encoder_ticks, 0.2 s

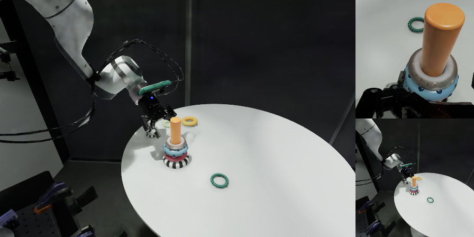R joints 17 30 -3 -113 -55 115 -40, 571 -30 116, 2 -77 -64, -100 -3 1, 87. Camera 193 -485 512, 60 64 -49, 72 -69 -2
2244,2387,2011,760,1426,3361,1595,87

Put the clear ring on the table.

2232,2399,2004,755,1408,3386,1603,88
